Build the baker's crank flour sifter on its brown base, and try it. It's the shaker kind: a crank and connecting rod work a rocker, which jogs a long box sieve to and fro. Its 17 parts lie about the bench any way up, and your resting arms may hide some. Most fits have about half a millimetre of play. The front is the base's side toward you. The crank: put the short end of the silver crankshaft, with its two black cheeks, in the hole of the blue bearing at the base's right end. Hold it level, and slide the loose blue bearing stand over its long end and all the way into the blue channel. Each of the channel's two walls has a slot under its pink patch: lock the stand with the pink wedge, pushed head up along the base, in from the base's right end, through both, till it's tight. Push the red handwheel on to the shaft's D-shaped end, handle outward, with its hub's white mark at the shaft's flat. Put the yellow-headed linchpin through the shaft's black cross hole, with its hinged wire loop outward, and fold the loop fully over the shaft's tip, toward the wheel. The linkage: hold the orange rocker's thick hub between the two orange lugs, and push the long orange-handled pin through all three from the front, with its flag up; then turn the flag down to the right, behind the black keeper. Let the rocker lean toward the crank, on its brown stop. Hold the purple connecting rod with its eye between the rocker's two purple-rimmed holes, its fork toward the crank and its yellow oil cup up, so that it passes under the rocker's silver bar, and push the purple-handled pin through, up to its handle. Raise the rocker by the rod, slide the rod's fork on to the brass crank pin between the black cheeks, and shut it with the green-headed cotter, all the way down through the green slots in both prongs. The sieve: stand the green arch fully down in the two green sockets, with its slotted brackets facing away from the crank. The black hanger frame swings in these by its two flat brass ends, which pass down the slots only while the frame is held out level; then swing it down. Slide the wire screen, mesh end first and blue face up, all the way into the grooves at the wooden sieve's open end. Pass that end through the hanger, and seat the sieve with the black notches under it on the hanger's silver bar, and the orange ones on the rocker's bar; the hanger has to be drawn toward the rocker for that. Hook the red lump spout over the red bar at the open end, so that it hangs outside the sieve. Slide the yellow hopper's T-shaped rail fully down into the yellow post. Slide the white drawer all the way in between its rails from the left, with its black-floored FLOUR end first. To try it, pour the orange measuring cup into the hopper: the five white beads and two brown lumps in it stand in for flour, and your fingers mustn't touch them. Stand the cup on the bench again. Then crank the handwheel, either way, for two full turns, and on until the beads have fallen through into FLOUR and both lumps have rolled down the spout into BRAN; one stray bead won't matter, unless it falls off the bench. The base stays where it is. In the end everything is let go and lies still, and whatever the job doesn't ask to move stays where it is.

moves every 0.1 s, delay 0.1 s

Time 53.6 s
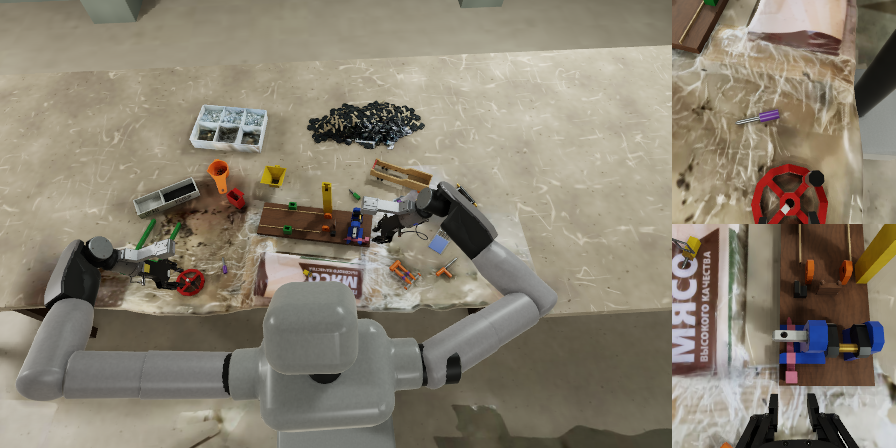C561 R527769388451587507512499599027e611719322 L382777355547588511518503402040e372687276

L507514499500501499490
L507513500500500499490
L506510501500500500493
L505508500
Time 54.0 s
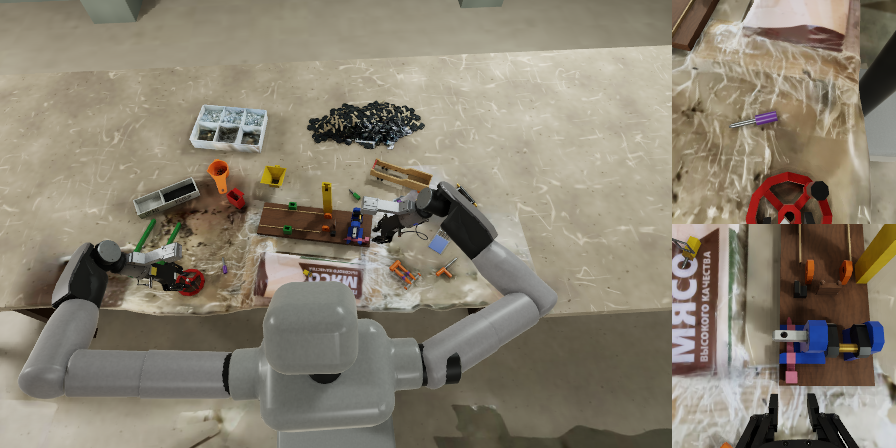C561 R527769388451587507512499599027e611719322 L384782355547587511517503402031e371689277

L503505500
L502503499
L501502499499500500491
L500502499499500500491
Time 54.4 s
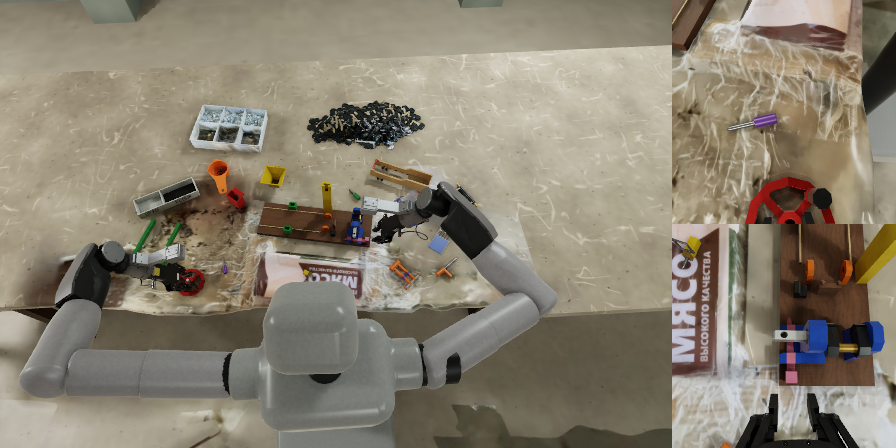C561 R527769388451587507512499599027e611719322 L385783355547587510517502401029e371690277

L500501500500500500473e501496503
L500501500500500500477e501495503
L499501498499500500478
L500501498499500500478
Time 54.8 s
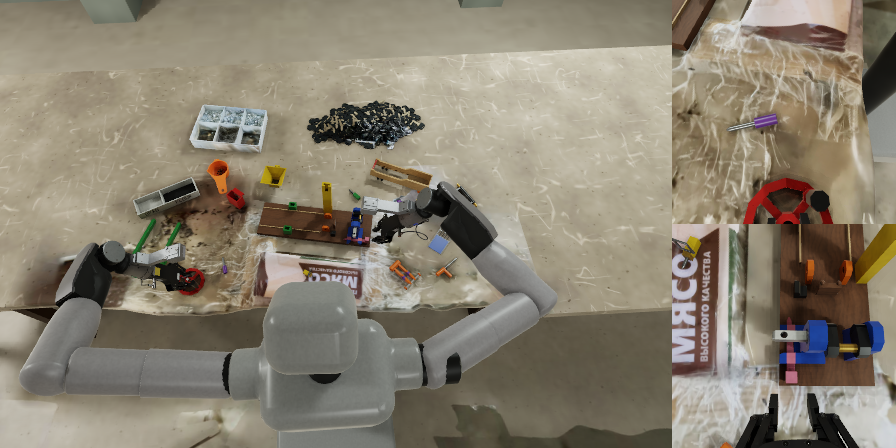C561 R527769388451587507512499599027e611719322 L385783355548587510517502401023e371689278

hold
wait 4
L500493499
L500486500
L499480502
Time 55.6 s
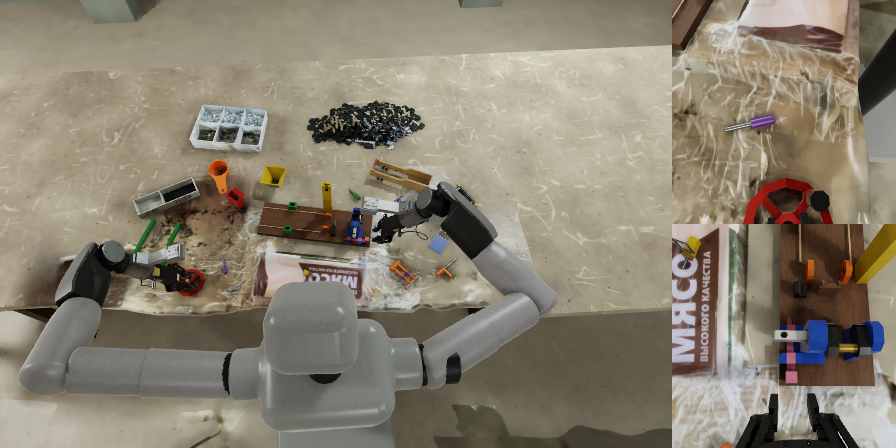C561 R527769388451587507512499599027e611719322 L385783354548587509517501401023e371688278

L499478502
L499481502
L500484502
L500491501
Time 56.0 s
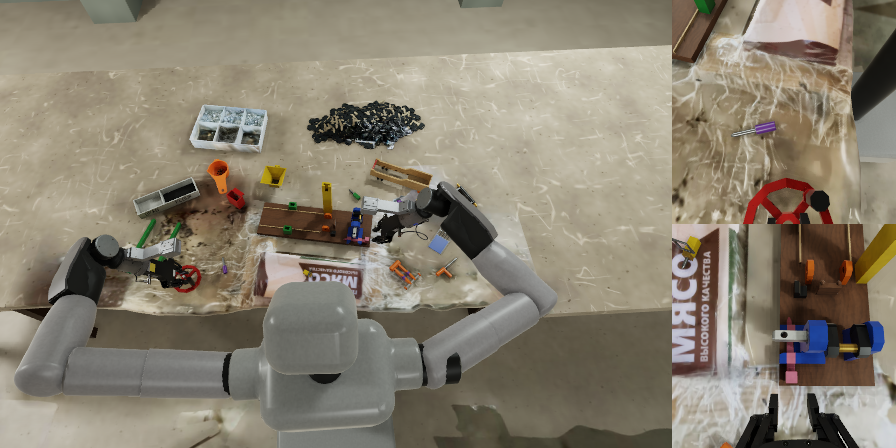C561 R527769388451587507512499599027e611719322 L385775354548587509517501401023e373684277

L500495502
L500498501
L500498502
L500498502
L500498501
hold
L500499502
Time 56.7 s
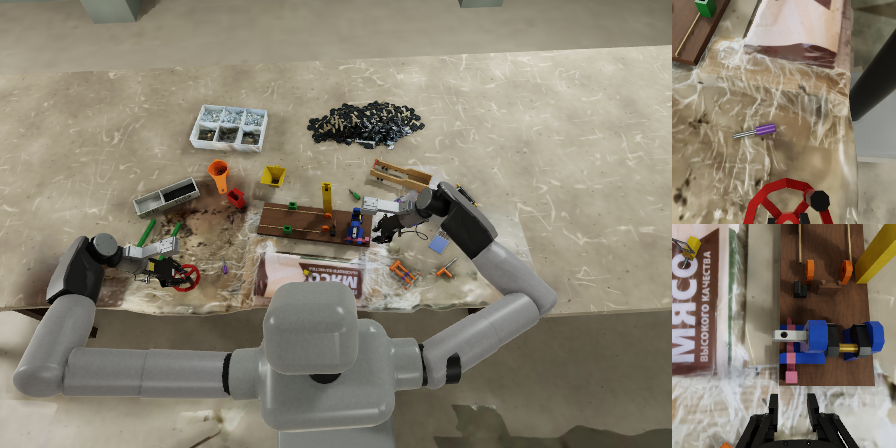C561 R527769388451587507512499599027e611719322 L385774354547588509517501401023e373683277

L500499502
L500499502
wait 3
R503494495500500498500 L504492506504502501490
R506488491500499497500 L509485510506504501490
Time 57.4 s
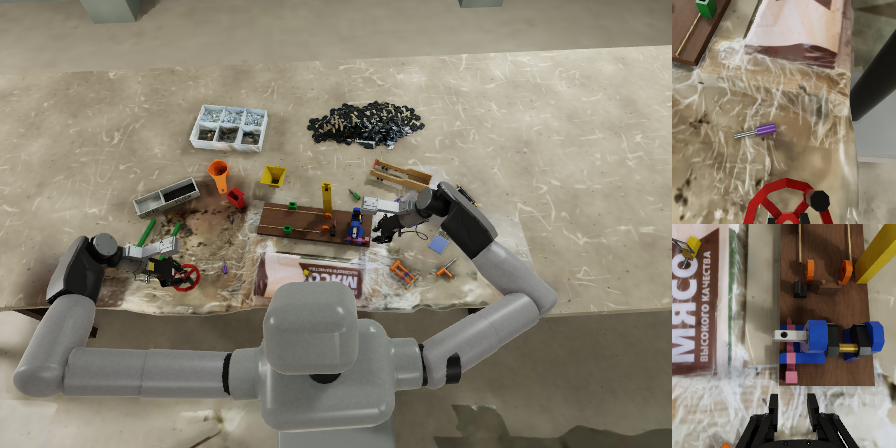C561 R527769388452587507512499599027e611718322 L386773355547588510516502401023e373682276

R509481481501498494500 L520482517513509502490
R513479472501497490500 L528483525519513503490
R513477466501496488500 L538484527523515503490e495514485
R513477466501497488500 L542486528525515502490e492522485
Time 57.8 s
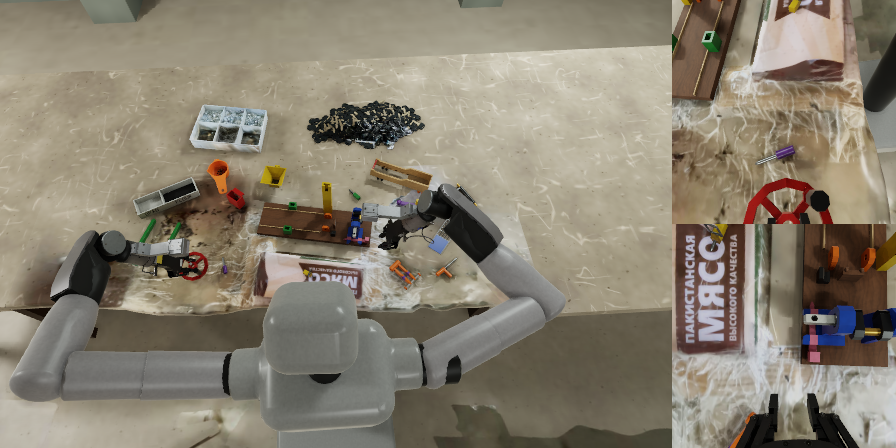C561 R532763379462592505509498600027e613714319 L393768363545587521502522403023e374682274

R508483476501498492500e505478490 L550486528526515500490
R506489487502499495500 L551488526525515500490
R504494496502499497500 L555489522524515501490
R501497499 L558489520525515500490
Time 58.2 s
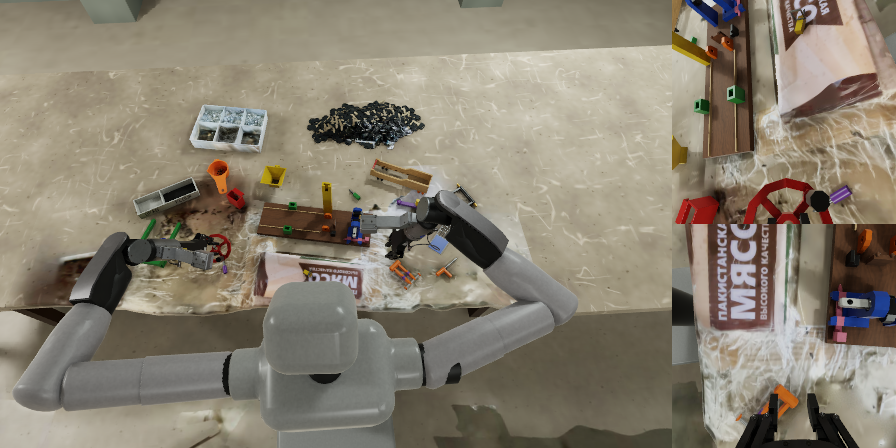C561 R535758370471595505506497600027e615708316 L409764374547579539484552416023e371689271

L562490517525515500490
Re500489498 L565491515525514500490
Re500487497 L568491511524512500490
R502498502 L569493507522511500490
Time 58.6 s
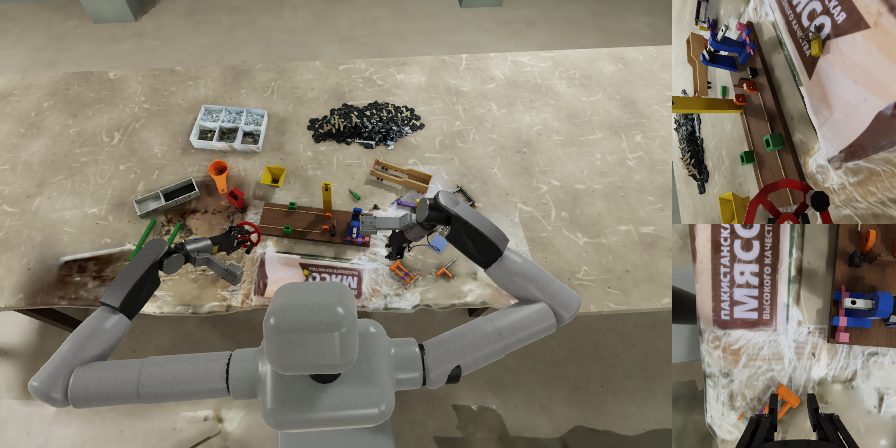C561 R536758369471596505506497600027e615705315 L434760384555562557465578449023e369704273

R500498502 L570495503521510501490
L570494501520509501490
L571495496519508500490
Re500490498 L570496493518506500490
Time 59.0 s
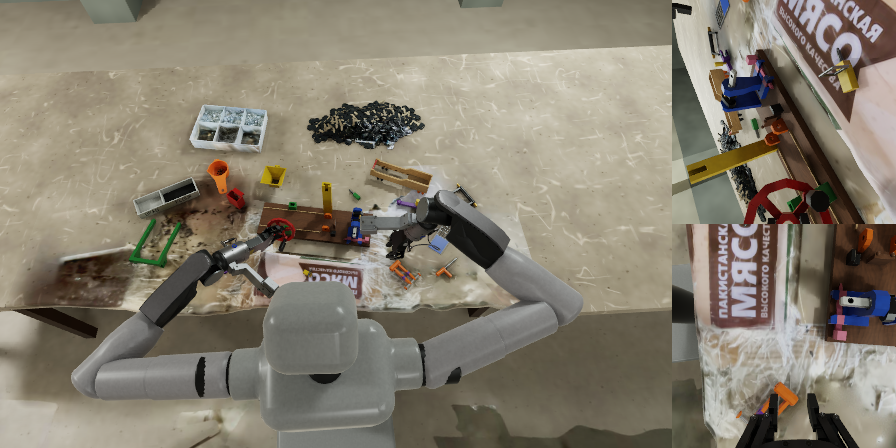C561 R536757370472596506506496600027e615703314 L460759387559546566455587479023e371730279

Re500488498 L568500488515504500490
R502498502 L567501486513502500490e535556517
R501498502 L564504484511500499490e540554514
L563506481510499498490
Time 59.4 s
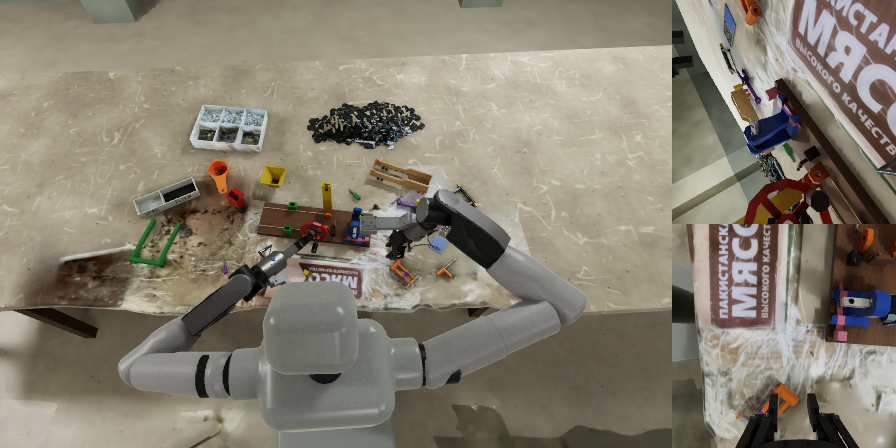C561 R536757370472596506506496600027e615701314 L485760385559533574451587501023e382752287

L558511480507497498490
Re499491498 L554513480504496497490
Re499489498 L542512489502497497490
R501498502 L532510498501498497490
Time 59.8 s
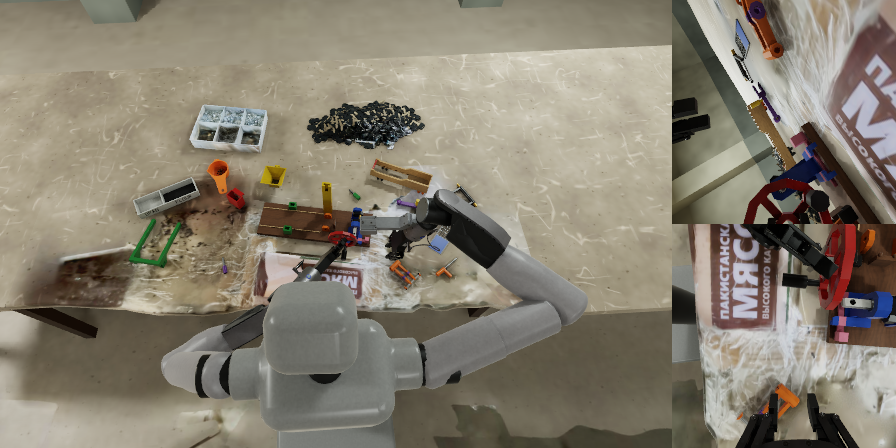C561 R536758370471596505506496600027e615700314 L506764380555524580452587507023e398768290

R500498501 L516506503
L507502500
hold
hold
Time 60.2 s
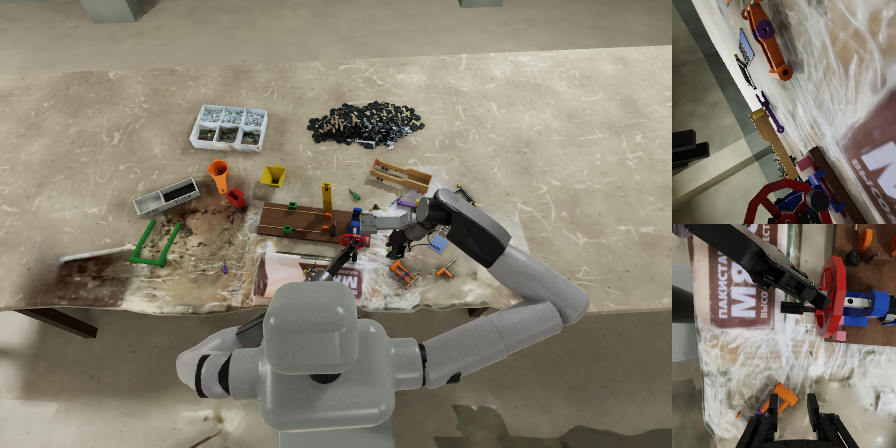C561 R536757370472596506506496600027e615698313 L512766380554522581453588507023e405772292

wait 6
L501500504499501499490
L502500507499501498490
L500500506
L500501502
hold
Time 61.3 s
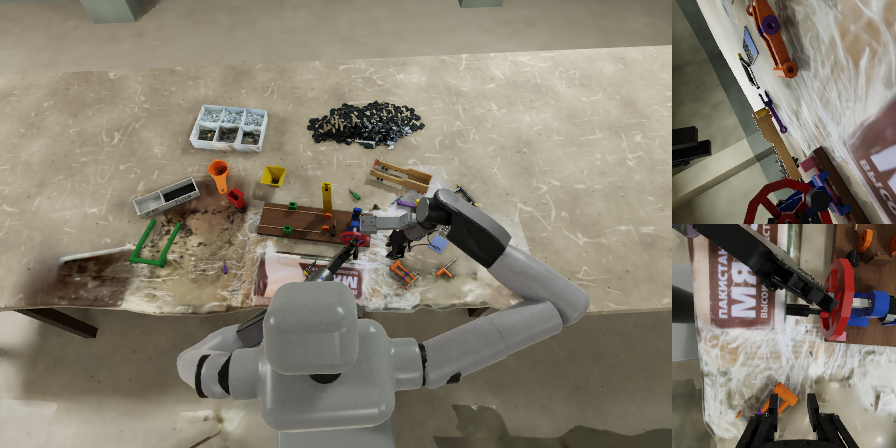C561 R536757370472596506506496600027e615698313 L512766382555521581455589507023e405772293

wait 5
L500500501500500501490
L500501501500500502490
L500500503
L501500504
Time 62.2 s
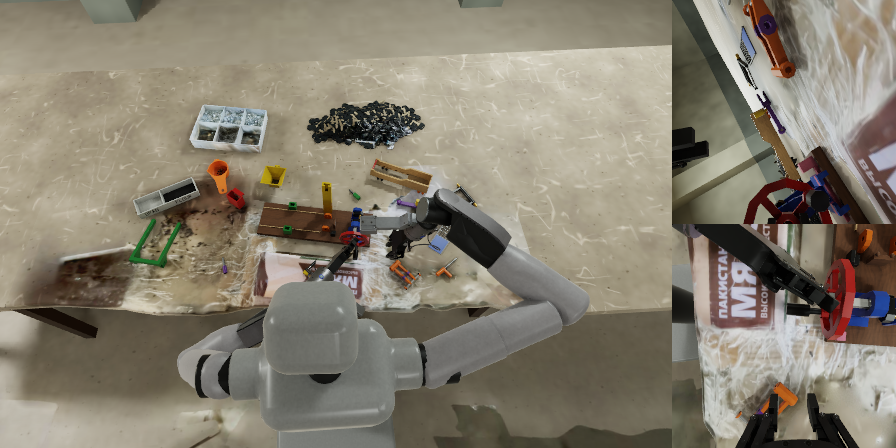C561 R536757370472596506506496600027e615698313 L512766382555522581454588507023e405772293

L501500503
L500500503
L500500504
L500500505
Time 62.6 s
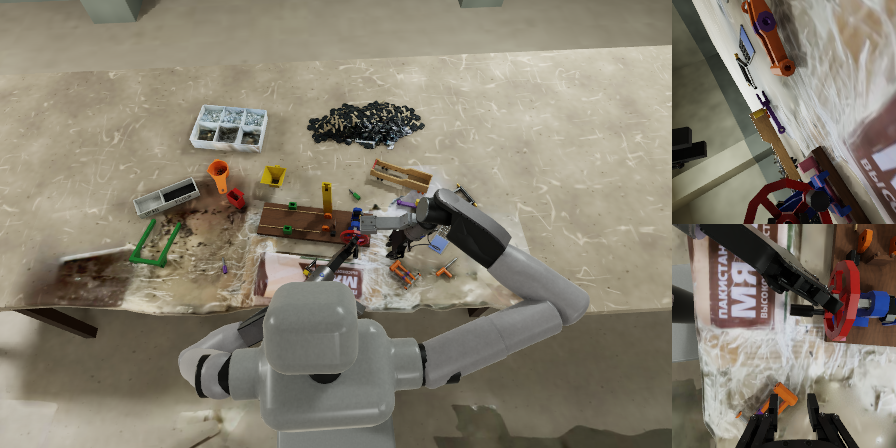C561 R536757370472596506506496600027e615698313 L513766383554523581453588507023e406772294

L500499503
hold
hold
hold
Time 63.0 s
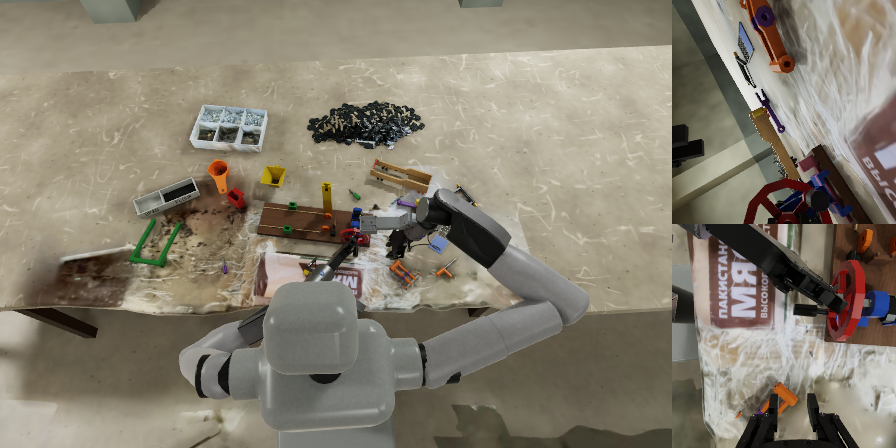C561 R536757370472596506506496600027e615698313 L513766384554523581453588507023e406772295

hold
L501500503
L501500505
L501499506
L501499505
L500500504
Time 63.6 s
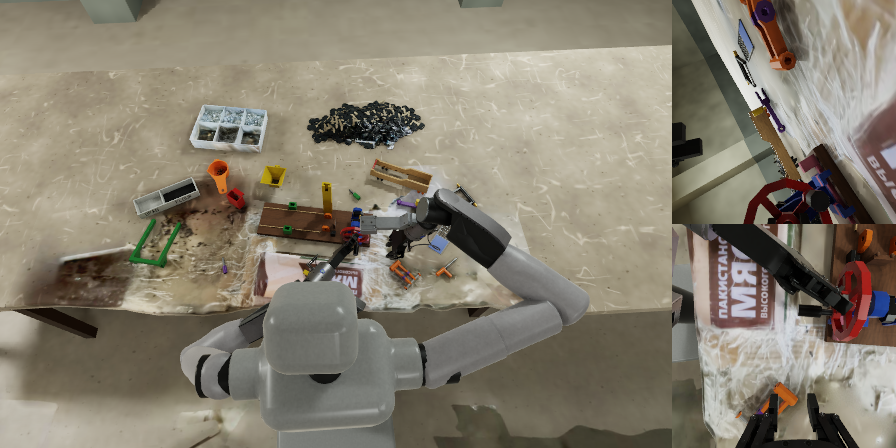C561 R536757370472596506506496600027e615698313 L513766386554523581453588507023e407772296

L500500504
L500500504
L501499504
L501499504
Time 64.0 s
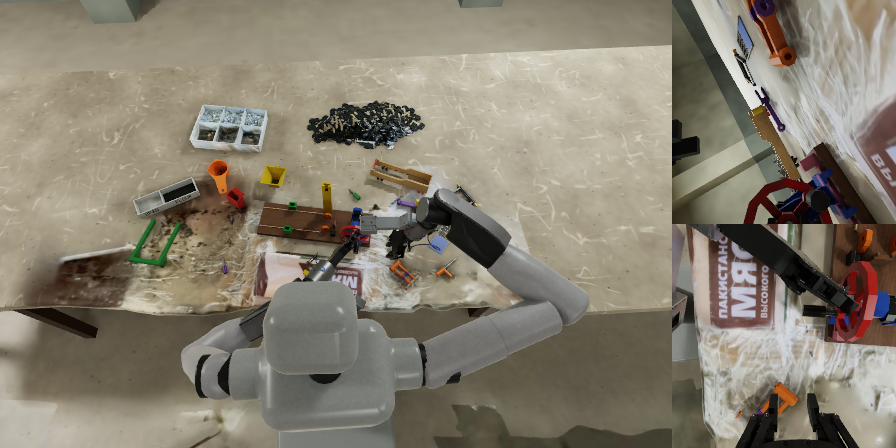C561 R536757370472596506506496600027e615698313 L513766387554523581453588507023e407772296

L500500505
L500500503
L500500503
L501500504
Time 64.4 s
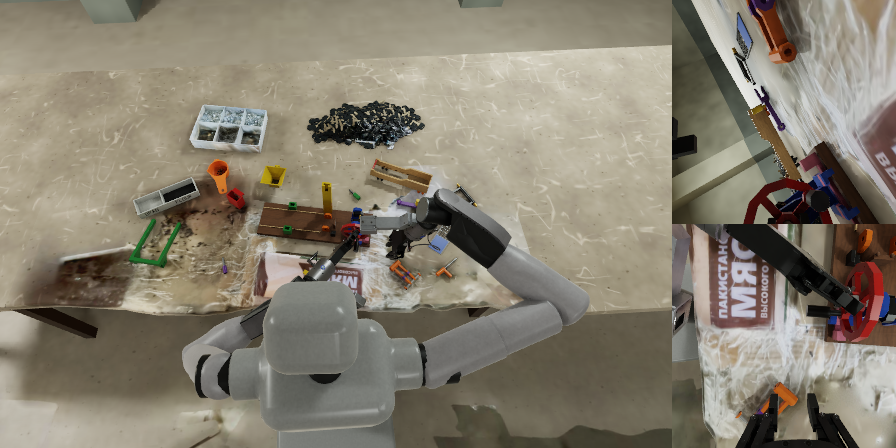C561 R536757370472596506506496600027e615698313 L513766389554523581453588507023e408772297

L501500505
L501500505
L500500505
L500499503
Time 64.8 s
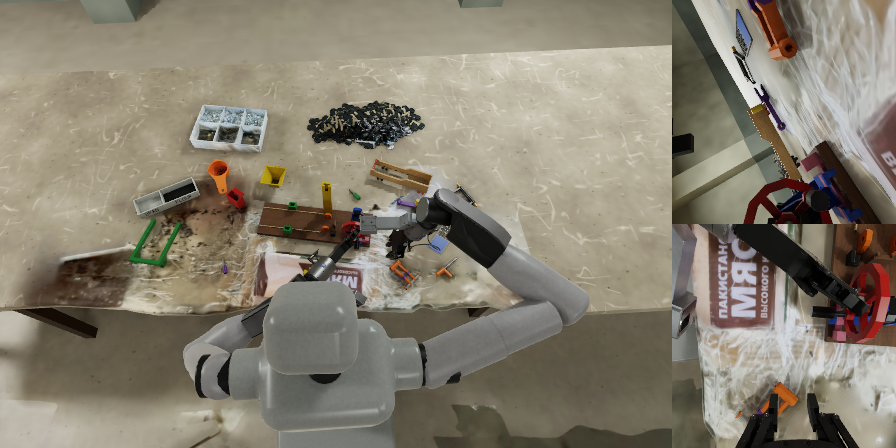C561 R536757370472596506506496600027e615698313 L514766390555523581453588507023e408772298

hold
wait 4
L500500501500500500516
L500499500500500500516
L500499499500500500514
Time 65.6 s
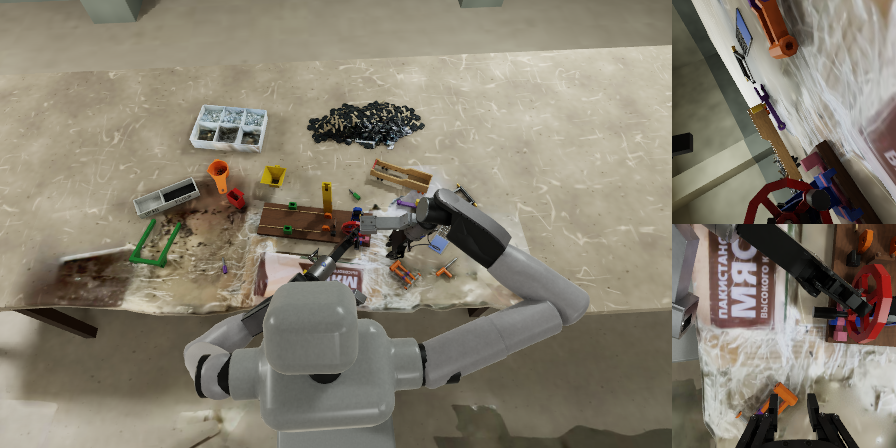C561 R536757370472596506506496600027e615698313 L514766391554523581453588507029e409772298

L500501496
L497500493
L494500489
L491500486
